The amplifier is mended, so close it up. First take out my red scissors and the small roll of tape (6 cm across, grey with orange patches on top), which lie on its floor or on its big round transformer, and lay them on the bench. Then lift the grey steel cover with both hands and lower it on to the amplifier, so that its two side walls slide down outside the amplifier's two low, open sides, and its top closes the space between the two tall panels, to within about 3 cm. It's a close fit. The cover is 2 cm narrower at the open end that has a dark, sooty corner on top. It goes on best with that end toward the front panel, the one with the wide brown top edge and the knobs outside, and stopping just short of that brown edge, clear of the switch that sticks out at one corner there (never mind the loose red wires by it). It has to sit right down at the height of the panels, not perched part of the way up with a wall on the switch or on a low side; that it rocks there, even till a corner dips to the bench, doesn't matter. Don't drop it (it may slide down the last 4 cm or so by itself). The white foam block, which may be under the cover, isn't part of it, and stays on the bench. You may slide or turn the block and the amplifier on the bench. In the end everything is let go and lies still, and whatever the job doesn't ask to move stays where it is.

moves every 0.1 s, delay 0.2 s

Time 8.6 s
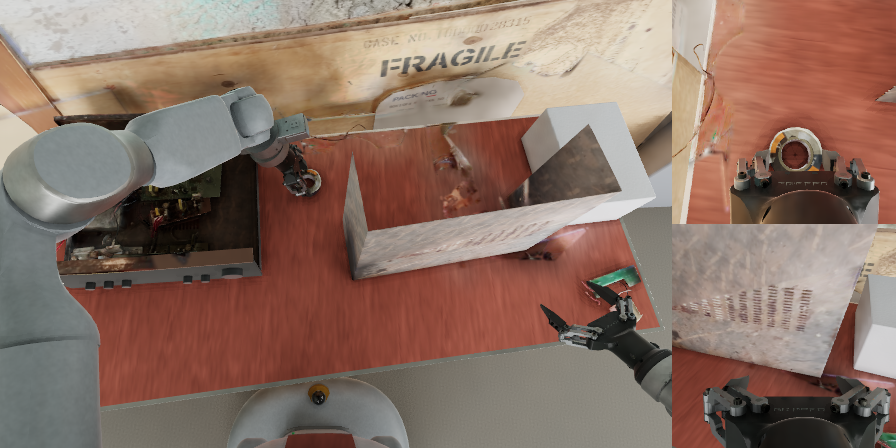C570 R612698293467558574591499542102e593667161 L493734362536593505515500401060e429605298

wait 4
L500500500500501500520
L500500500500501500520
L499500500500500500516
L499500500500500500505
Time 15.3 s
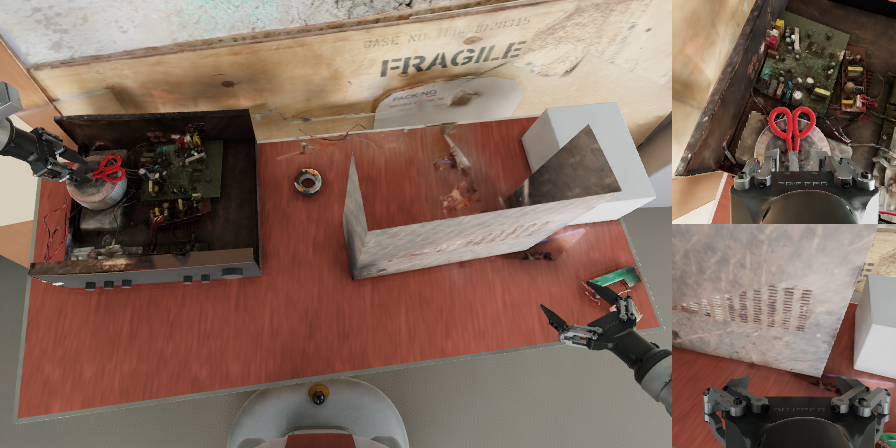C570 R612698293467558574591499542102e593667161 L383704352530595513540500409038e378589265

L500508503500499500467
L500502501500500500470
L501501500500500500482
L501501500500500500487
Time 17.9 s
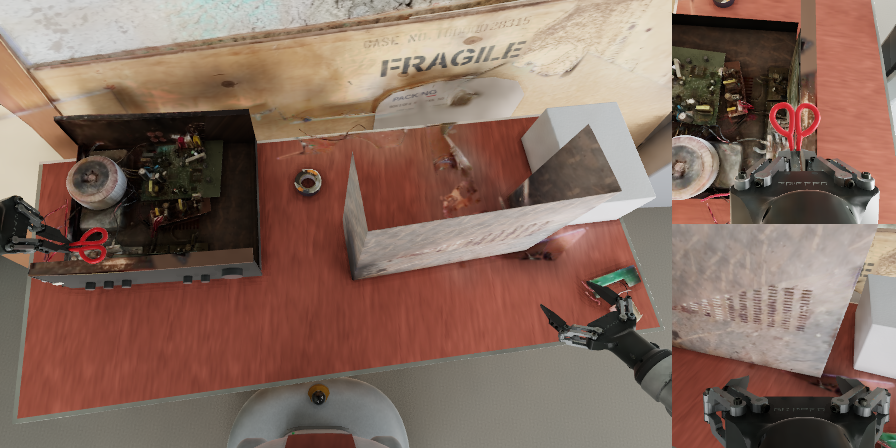C570 R612698293467558574591499542102e593667161 L393685305534594497511493401014e362585221

L507505476497504500490
L507509470497504499490e508475495
L509511464496505499490e510470496
L504507475497503500490
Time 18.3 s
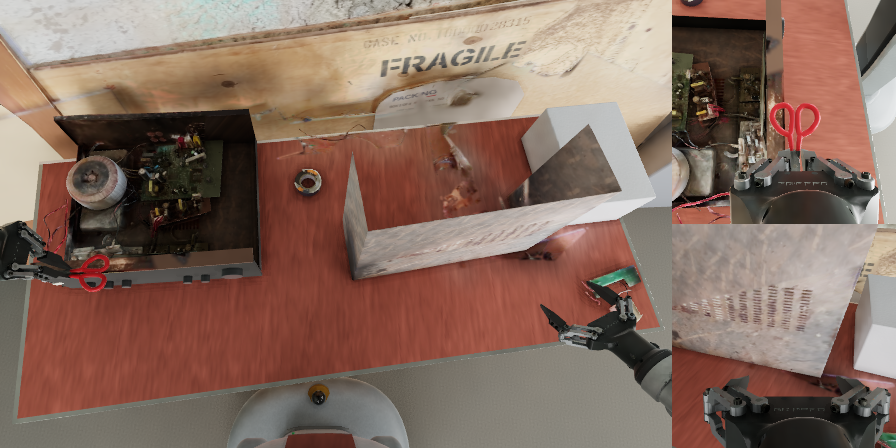C570 R612698293467558574591499542102e593667161 L395687293534594492505489401014e363581217

L506512478499502500490
L505518475499502500490
L507521468498503499490
L505513480e504492499
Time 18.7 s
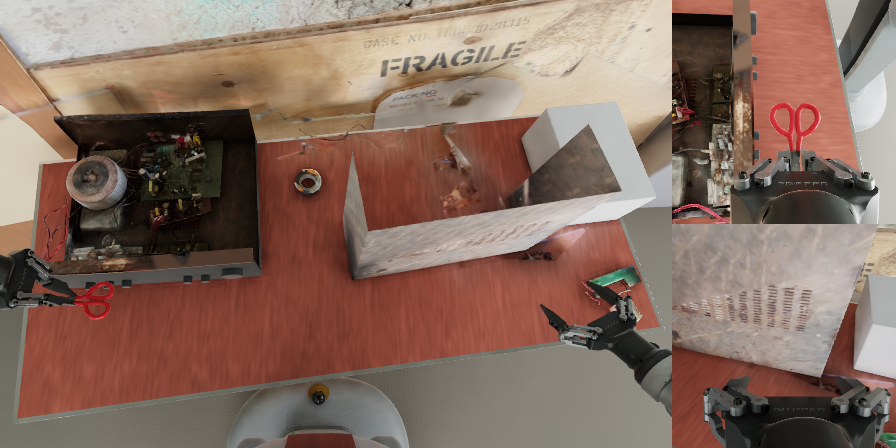C570 R612698293467558574591499542102e593667161 L397691283533594488501487401014e365574215

L505516483
L504525482502500500490
L506531475
L505518483501501500490
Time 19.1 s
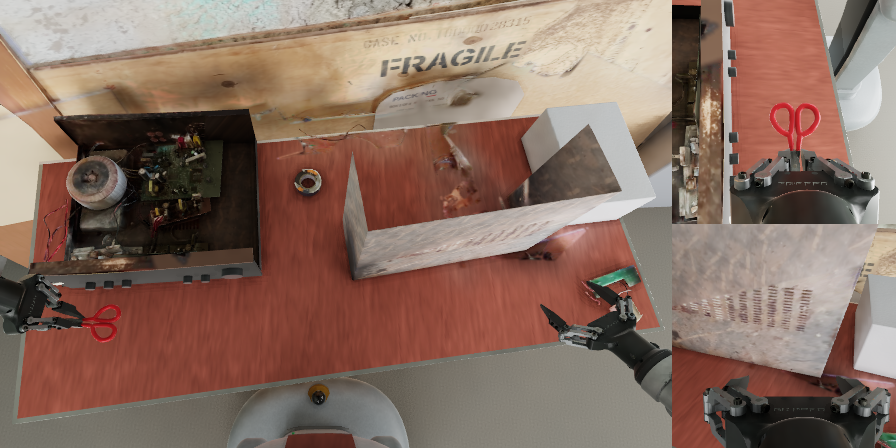C570 R612698293467558574591499542102e593667161 L398699275533594488500487401014e366571214

L504520489502500500490
L503528489504499500490
L505534483503499499490
L505521488
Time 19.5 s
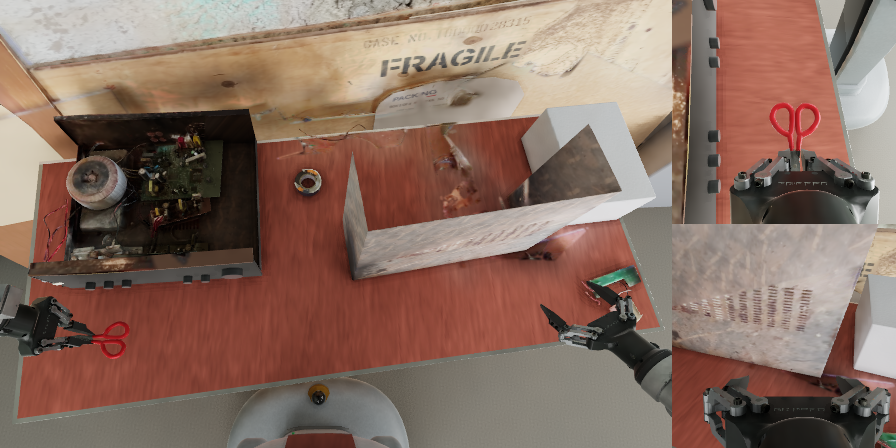C570 R612698293467558574591499542102e593667161 L399709270532594492500491400014e366572214

L504521492502499500490
L502525496504499501490
L505526489502499500490
L503520494
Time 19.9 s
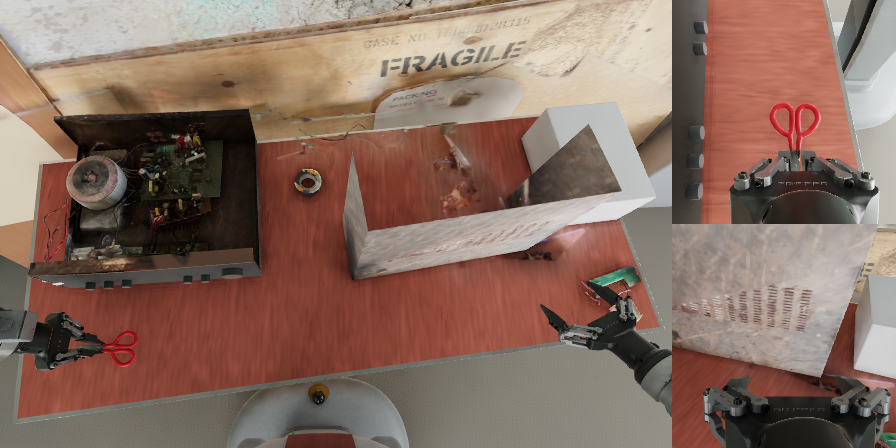C570 R612698293467558574591499542102e593667161 L399720267532595497501496400014e365575215

L502515495501499500490
L500512498
L499511497
L499510499501500500490
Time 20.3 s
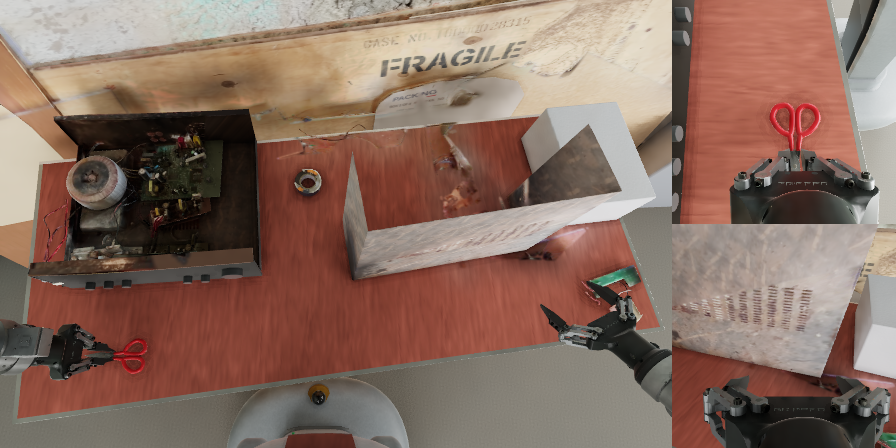C570 R612698293467558574591499542102e593667161 L400728264532595499502499400014e363580215

L498509499
L499508499
L500508499
L499507500
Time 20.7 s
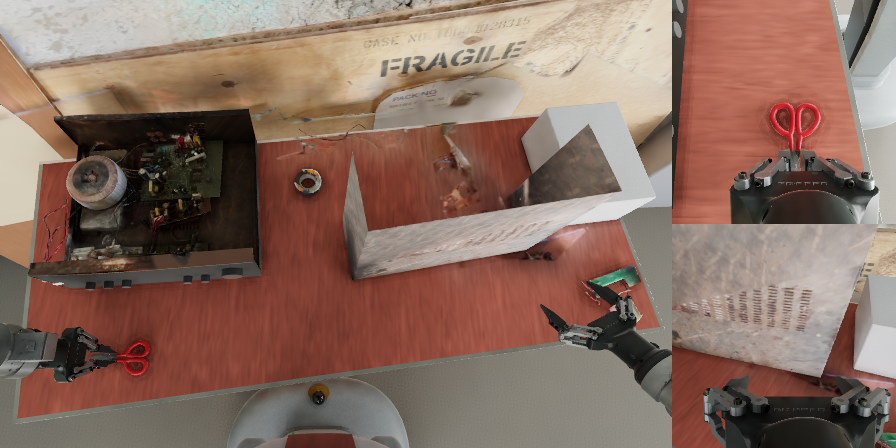C570 R612698293467558574591499542102e593667161 L400731264532595500502500400014e362582216

L499505500
L499502500
hold
hold
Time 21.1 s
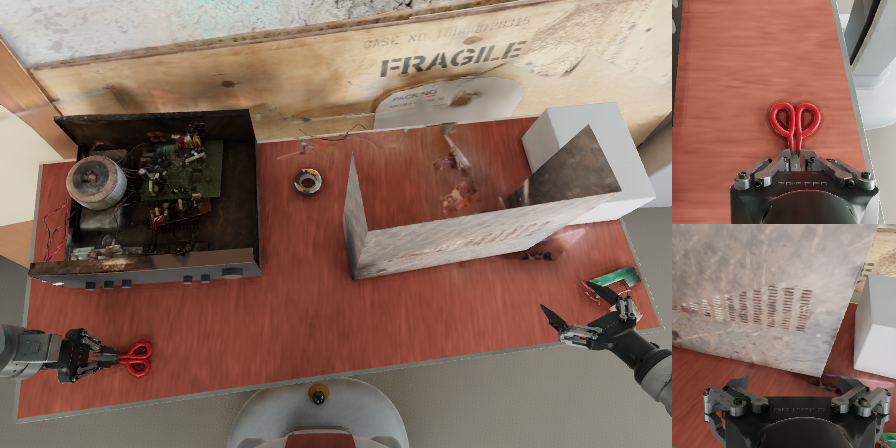C570 R612698293467558574591499542102e593667161 L400733264532595500502499400014e362584216

hold
R501499503504499496500 L499501500501500500520
R502498507507498493500 L499501500501500500520
R502498510509497490500 L504491500502500498516
R502497512511497487500 L509481504504501497505
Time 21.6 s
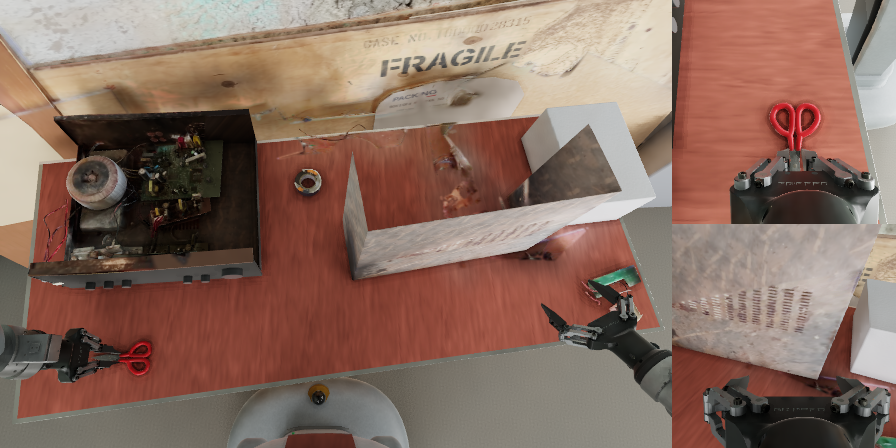C570 R612698294468556576590493543102e592668161 L400734264532595501502500400022e362584216

R502498511511498487500 L521480507507502495500
R502498510510499488500 L532483509509502493500
R501498507507499491500 L528488504507501494500
R501497507507499491500 L528490506507501493500
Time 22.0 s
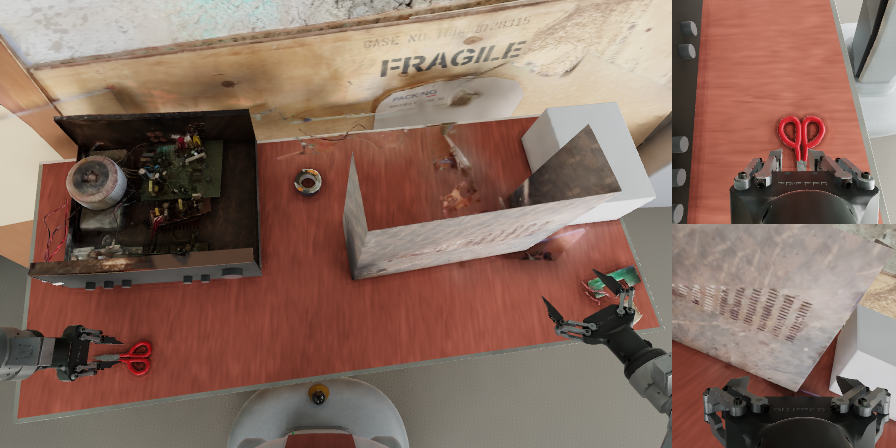C570 R614697299476550583585470543102e587670161 L405727267537593508501508400032e364579215

R503497508508499488500 L533490508508501492500
R501498507507499491500 L530492506507501493500
R501497507507500491500 L532492505507501493500
R504497508508500488500e495498495 L535491508508500492500
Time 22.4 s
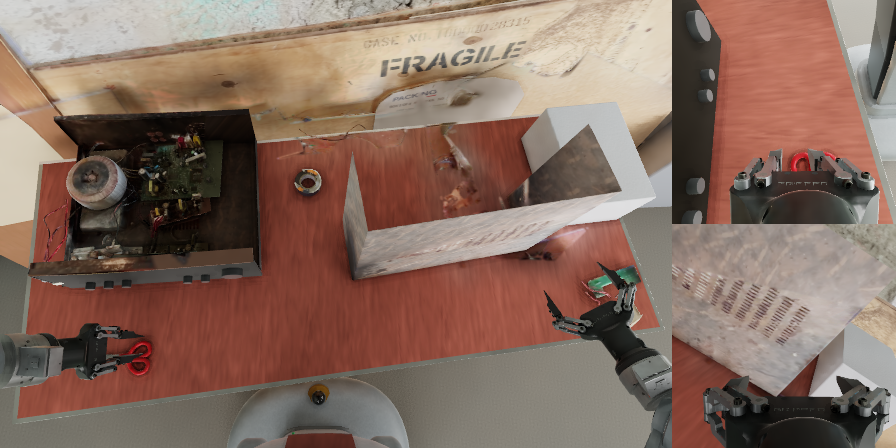C570 R616696302482544588579453540102e583671160 L416723270546587517501518402032e364577214

R501498506507499491500e499495494 L532492506507500492500
R501500505506499491500 L532493505507500492509
R504499507507500488500 L535492507508499491509
R503499506506500491500 L531492505506499492506
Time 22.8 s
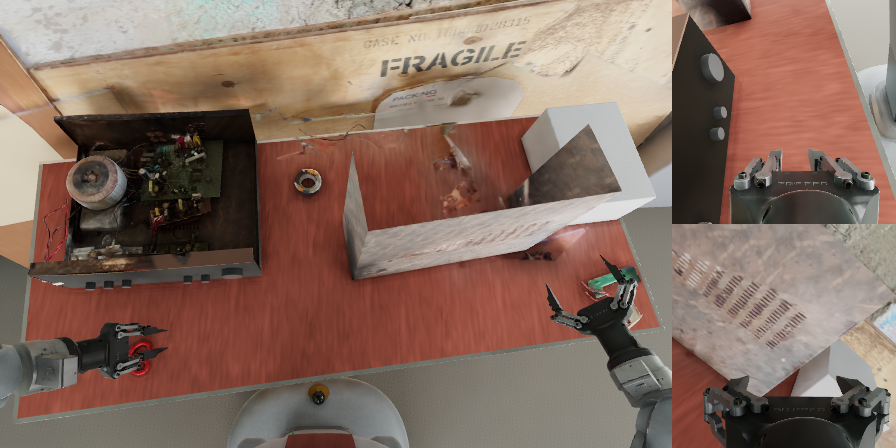C570 R617695305488537592570437535102e581671159 L428720273554580526504529404033e363579214

R503498506506500491500e501497497 L530492505506499492510
R505498507507500488500e502496496 L534490508508499490509
R502501504505499490500 L530492504506499491506
R503501505506499490500 L528492505506499492510
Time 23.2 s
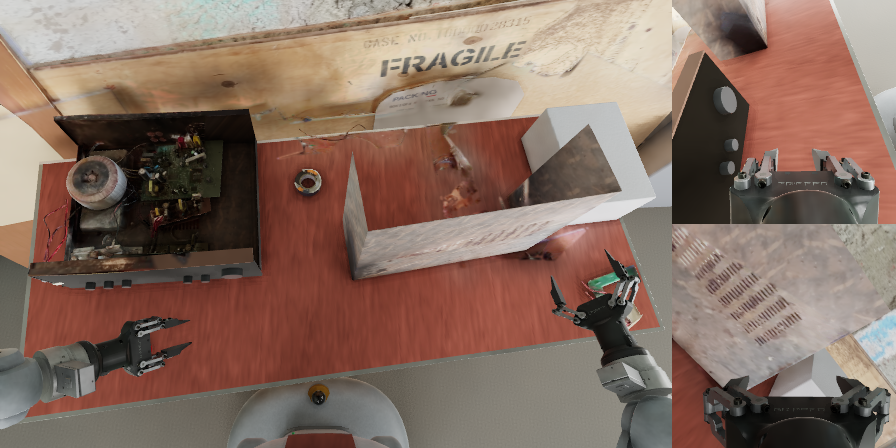C570 R619693308494529595558423527102e579672159 L441717276562570535509538408044e362585214

R505499507507499488500 L533490507507499491509
R503499506505500491500e506497498 L529491504505499492506
R503498506506500491500e510494497 L528491504506498492510
R503500506507498487500 L532490507508498490509
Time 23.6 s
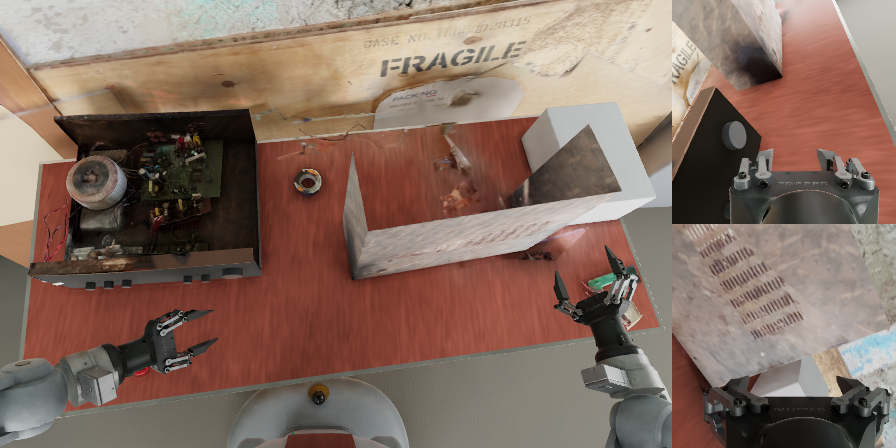C570 R621693310497522598544413521102e578673159 L452714279569559542515545412055e360593215

R503502504505498491500 L528493503505498492506
R504500505505499491500e510497501 L525492505505498492510
R504499507507498487500e515495501 L531490508507498491509
R502502505504498491500 L525492506505498492506
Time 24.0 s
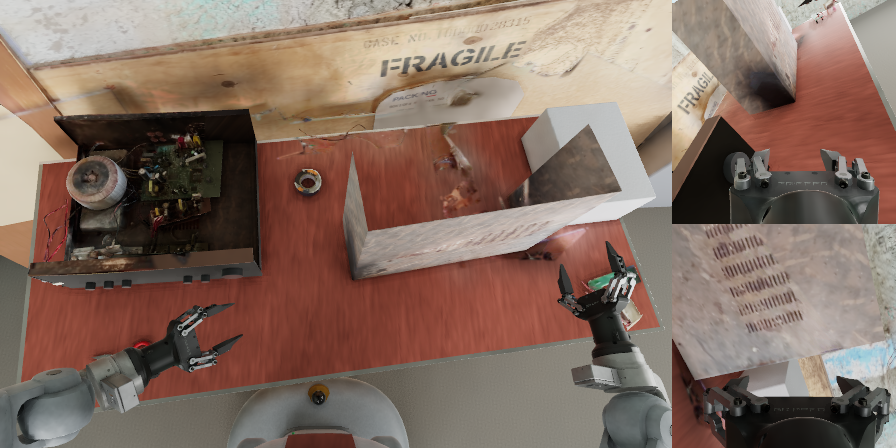C570 R622692312498513599529405513102e580672160 L464710282574546549523551417064e359602215

R503502504505498491500 L522493507505498492510
R503498507508496487500e516497506 L527491509508497491509
R504501505505497492500e521492503 L523493506506498493506
R503503505504496491500 L522494506505498493510
